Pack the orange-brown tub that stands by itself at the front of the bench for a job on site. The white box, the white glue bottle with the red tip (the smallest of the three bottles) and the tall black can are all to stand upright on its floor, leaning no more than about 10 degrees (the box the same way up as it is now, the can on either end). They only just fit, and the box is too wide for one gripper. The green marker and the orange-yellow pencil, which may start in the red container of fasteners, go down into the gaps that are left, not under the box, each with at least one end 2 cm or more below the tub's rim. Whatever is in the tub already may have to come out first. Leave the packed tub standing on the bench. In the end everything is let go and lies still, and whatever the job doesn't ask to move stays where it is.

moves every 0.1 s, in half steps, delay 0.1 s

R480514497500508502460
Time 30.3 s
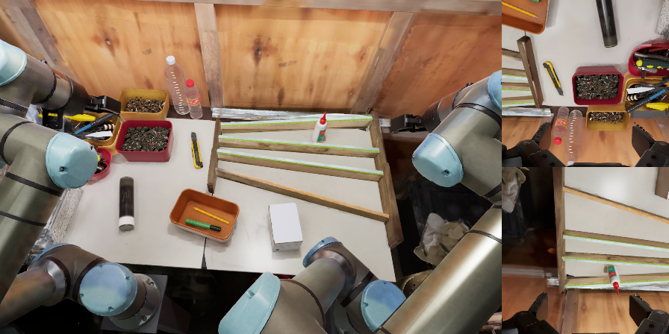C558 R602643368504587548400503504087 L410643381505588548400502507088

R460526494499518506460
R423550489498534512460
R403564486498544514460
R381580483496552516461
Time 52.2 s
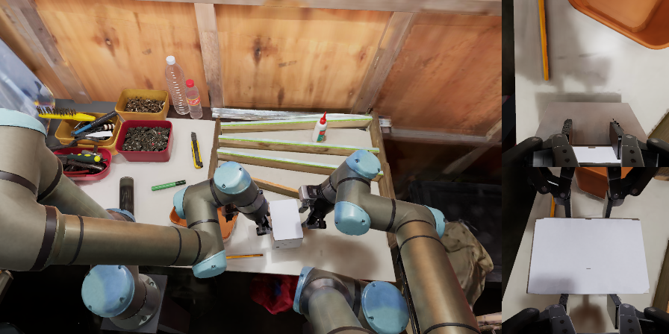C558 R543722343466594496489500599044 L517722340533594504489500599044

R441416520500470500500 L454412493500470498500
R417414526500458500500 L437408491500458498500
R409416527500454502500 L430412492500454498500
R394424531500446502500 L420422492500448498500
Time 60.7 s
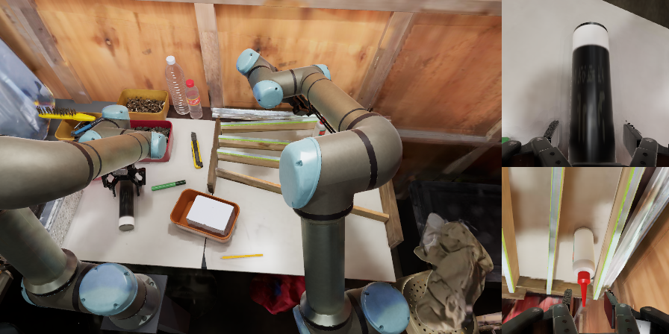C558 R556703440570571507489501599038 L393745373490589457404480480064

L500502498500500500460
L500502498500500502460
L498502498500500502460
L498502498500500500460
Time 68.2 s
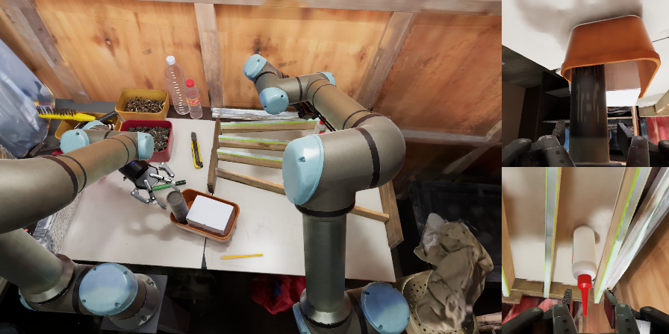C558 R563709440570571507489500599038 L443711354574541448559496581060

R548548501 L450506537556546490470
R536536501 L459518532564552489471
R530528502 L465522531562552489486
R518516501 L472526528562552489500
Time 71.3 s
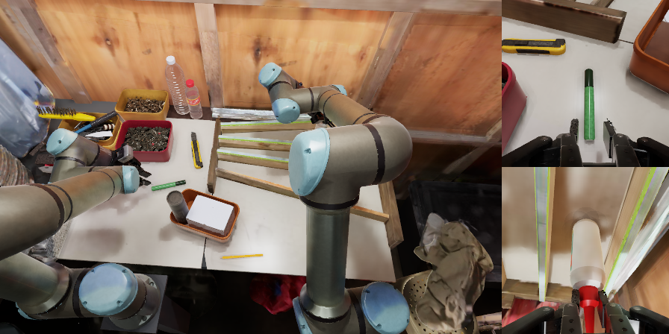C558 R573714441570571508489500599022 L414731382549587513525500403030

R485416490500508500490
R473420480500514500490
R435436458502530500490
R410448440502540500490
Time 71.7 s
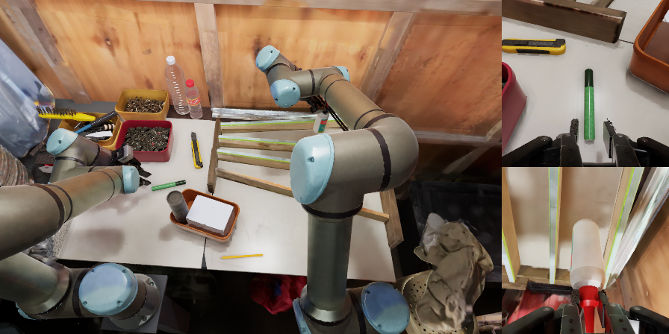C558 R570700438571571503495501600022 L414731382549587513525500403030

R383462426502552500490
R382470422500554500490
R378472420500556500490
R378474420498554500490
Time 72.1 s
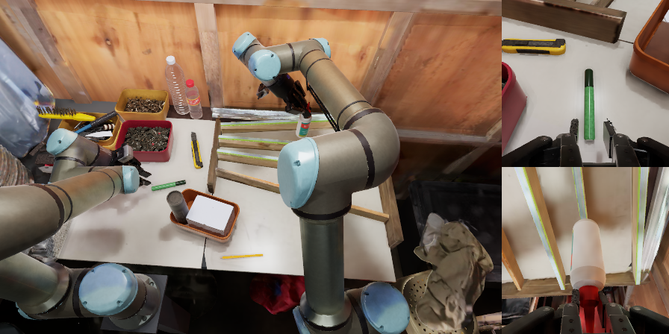C558 R550692425568571481527500596022 L414731382549587513525500403030

R376478419498554500490
R376482419500554500490
R376486419500556500490
R374490419500556500490
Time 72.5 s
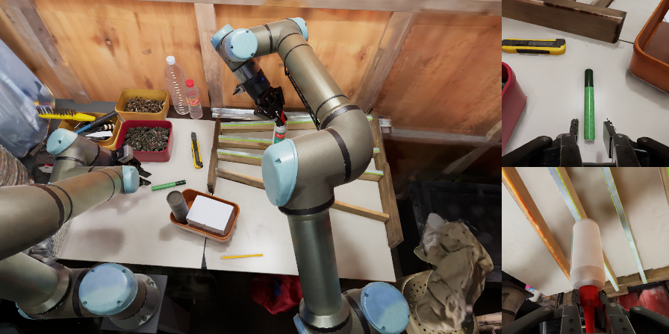C558 R527688410557571459558500581022 L414731382549587513525500403030

R374496419498556500490
R374498419500556498490
R374502419500556498490
R374504419500556500490
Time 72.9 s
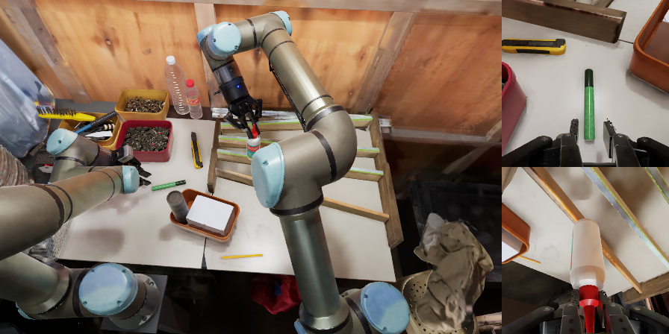C558 R504687395539571441583500555022 L414731382549587513525500403030

R374510419498554500490
R374510421500554500490
R374510421500554500490
R374512421500556500490
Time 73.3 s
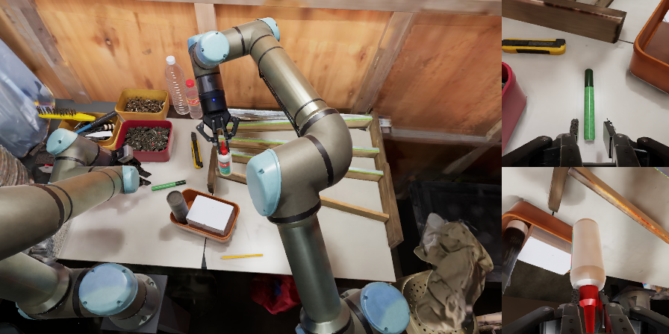C558 R480689381517570431597500523022 L414731382549587513525500403030

R380512424500554500490
R383512426500552500490
R407508442502540500490
R430506455500530500490
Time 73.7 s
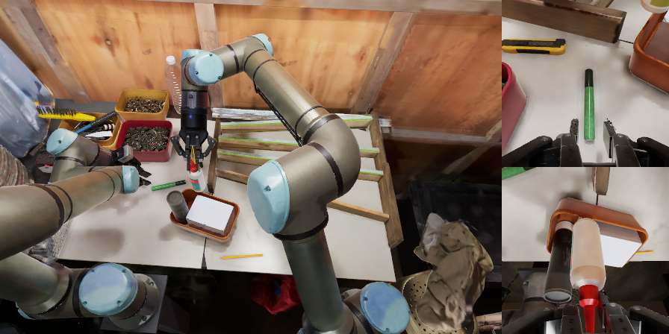C558 R458691367493570429599500490022 L414731382549587513525500403030

R465502477500516500490
R487500490500506500490
hold
hold
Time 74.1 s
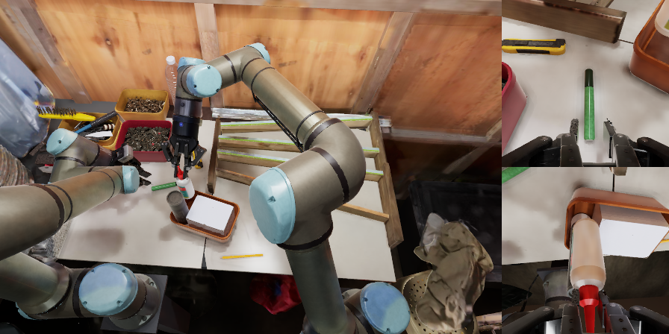C558 R452692363486570430598500480022 L414731382549587513525500403030

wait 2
R496506497
R495514495
R495536495
R499554496
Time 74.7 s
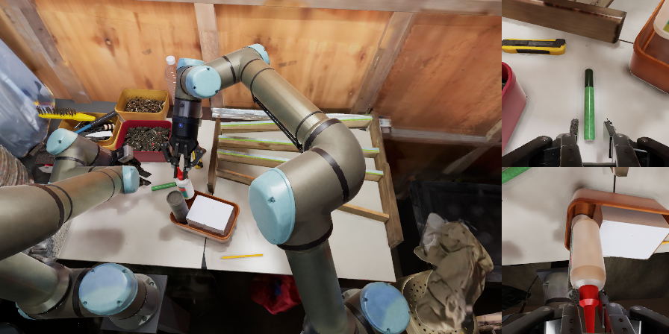C558 R451693362486571431598500480022 L414731382549587513525500403030

R500570498
R502576498
R502572498
R502566498
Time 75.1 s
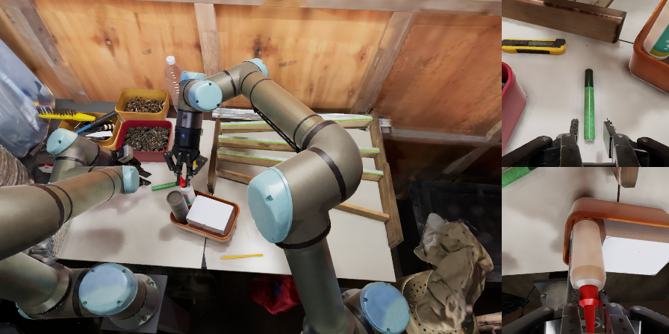C558 R451705362486571431598500480022 L414731382549587513525500403030

R500552500
R500542500
R500534500
R502534500
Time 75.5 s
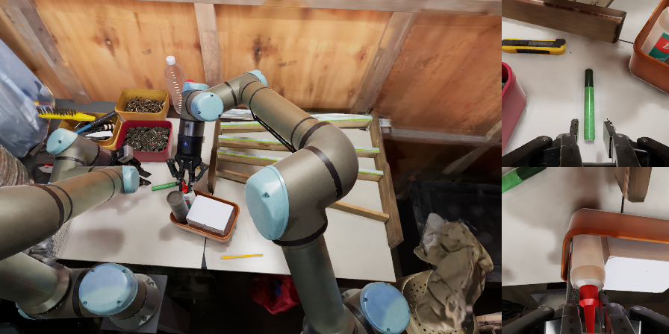C558 R451714362486571431598500480022 L414731382549587513525500403030

R502524500
R502512500
hold
hold
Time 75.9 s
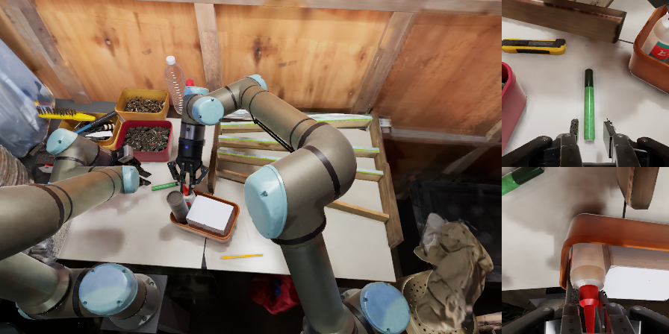C558 R451717362486571431598500480022 L414731382549587513525500403030

hold
R500502500498502498514
R500502500498500498514
R500502500500500498514
R500500500500500500508
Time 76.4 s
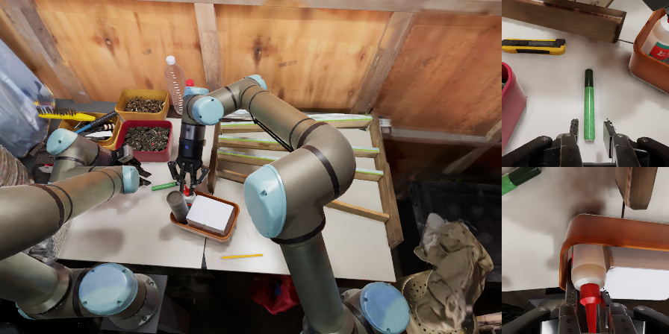C558 R451717362486570430598499480032 L414731382549587513525500403030

hold
R498496500
hold
hold
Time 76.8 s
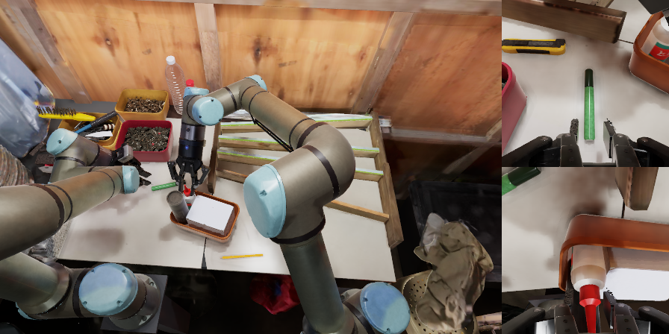C558 R451718362486570430598499480036 L414731382549587513525500403030

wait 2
R502478514 L506528501
R506458531 L514554502
R512440540502496502500 L518572501
R517438539504494503500 L516564502
R532434517513482510486 L510552501
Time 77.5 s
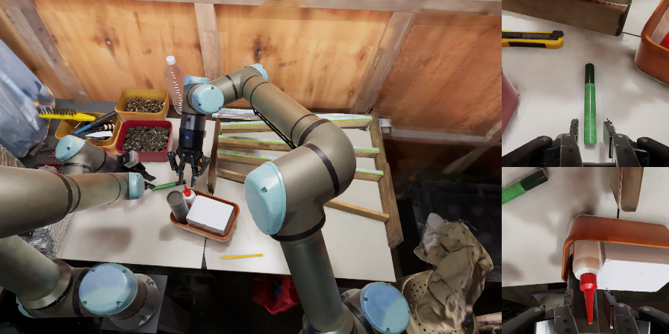C558 R453710367487571431598500481036 L417740383549586513525501403030

R543430498520470517486 L508540501
R558452466527456524487 L504524499
R562478450530450529500 L504514499
R570512433536442531500 L502506500
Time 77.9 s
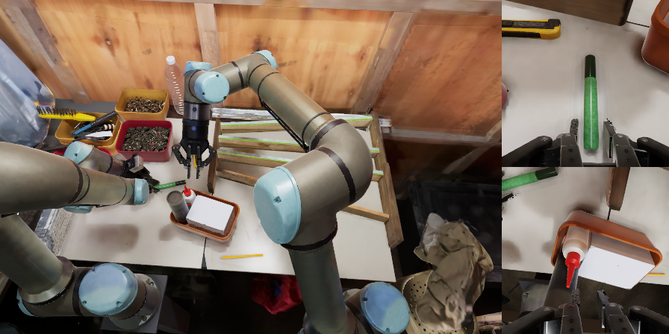C558 R461700366491578438599512501022 L418746383549586513525500403030

R575524432540438534500 L502506500
R577540430541436534500 L500504500498500500470
R575544430539436536500 L500502500500500500470
R575550430540436534500 L500500500500500500470
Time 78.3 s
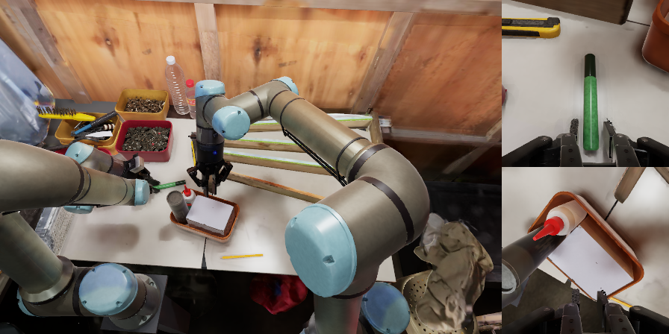C558 R475705353494590456586527543022 L418747383549586512525500403023

R575552430540436534500 L502500500500500500484
R575554432540438534500 L500500500500500500484
R575556432539438536500 L500500500500500500484
R575558432539438536500
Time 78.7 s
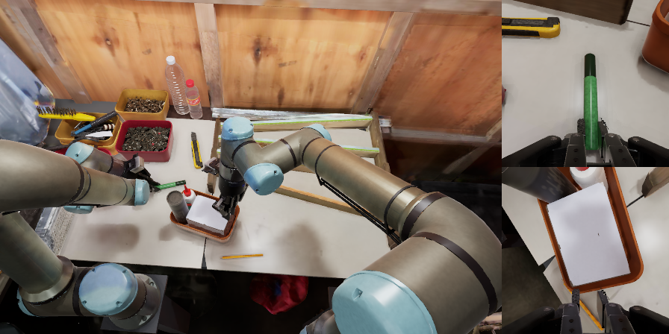C558 R488715340487596476554527579022 L418747383549586513525500403016

R575560430539436536500
R570558433538438532500
R568556435538442532500
R554542451529454524500
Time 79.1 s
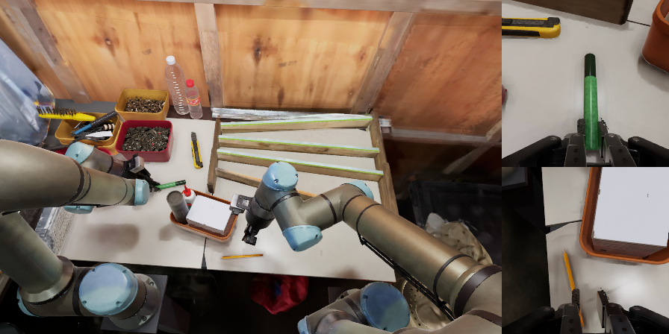C558 R502726328472596492513512598022 L418747383549586513525500403016

R540532461523464520500
R519516483511482510500
R507508491505494505500
hold
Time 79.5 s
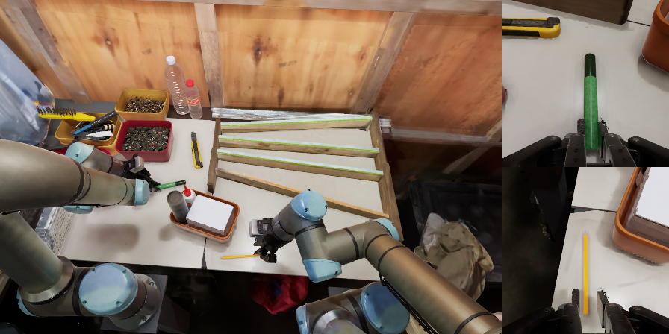C558 R508731321463593497493500600022 L418747383549586513525500403016

hold
hold
hold
L502474498496498501490
L503446496494494501490
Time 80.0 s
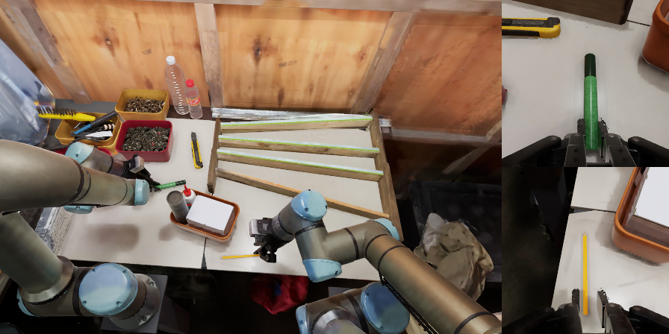C558 R508731321463593497493500600022 L418747382549587512525500403016

L507420493477482505490
L510420487465470507490
L517424480448458509490
L520434477442450510490
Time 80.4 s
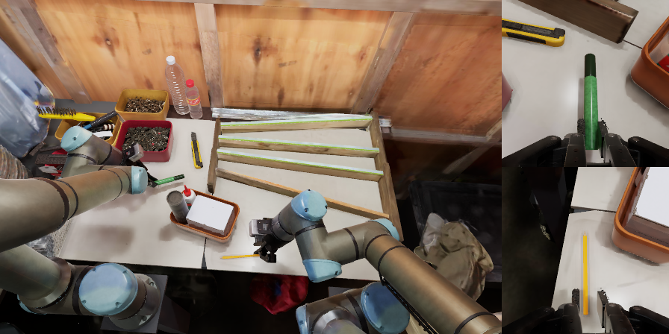C558 R508731321463593497493500600022 L419734380545589504538485409016

L520440473436446511490
L520444473435446513490
L520446473435448513490
L522446475436448511490
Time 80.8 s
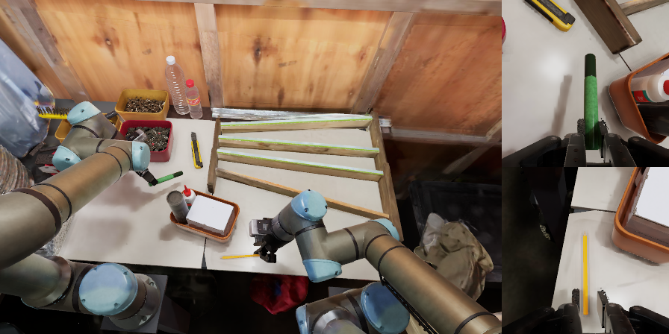C558 R508731321463593497493500600022 L423723375541589481566457439016

L522446473436446511490
L522448473436446511490
L522448473434446513490
L524450475434446511490
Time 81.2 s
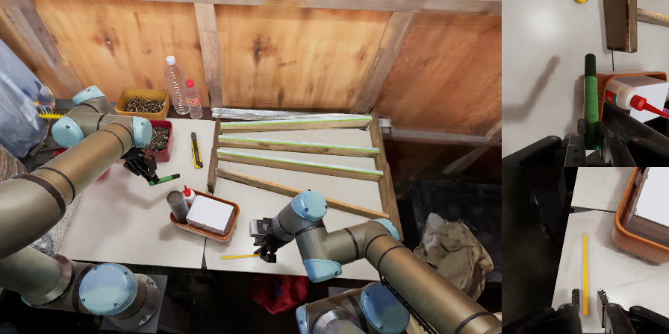C558 R508731321463593497493500600022 L427713370545580460583446485016

L526452475436446511490
L528456476436446511490
L530462476436446511490
L533466479434446511490
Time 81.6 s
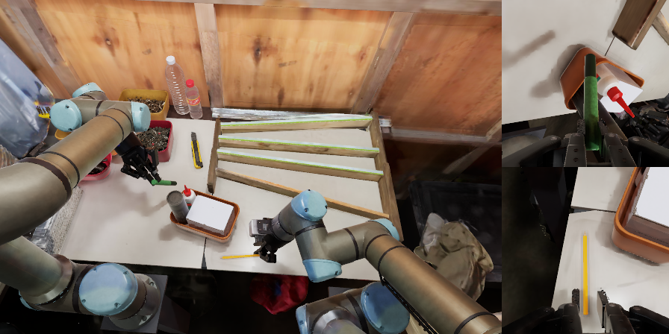C558 R508731321463593497493500600022 L432704365556564447583457536016

L537476479436448511490
L541482482436448511490
L537494483448458511490
L532502488458466508490
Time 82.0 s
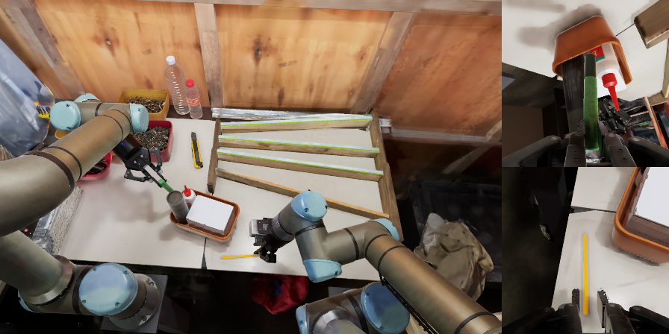C558 R508731321463593497493500600022 L439700361570546446566485573016

L517504494479484505490
L508504499492494501490
hold
hold
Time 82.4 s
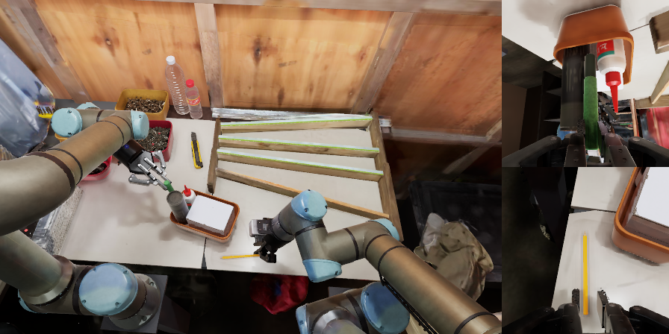C558 R508731321463593497493500600022 L442700360575541448558497581016

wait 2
L504506501
L508512499
L510532497
L507548497
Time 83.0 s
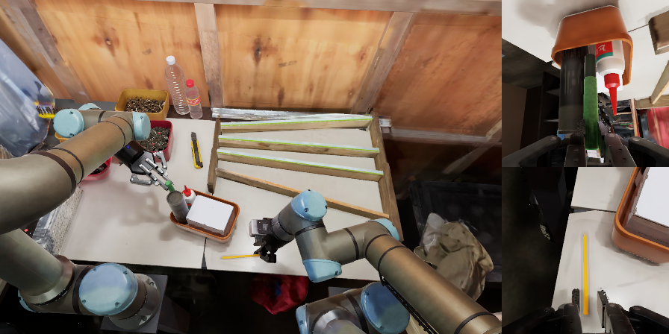C558 R508731321463593497493500600022 L443702360575541448559496581016

L505562497
L504562499
L504552499
L502538498
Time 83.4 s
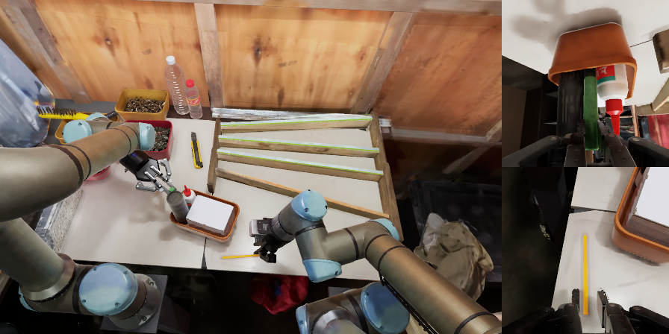C558 R508731321463593497493500600022 L443712360575541448559496581016

L503530496
L503530496
L502520498
L500508500
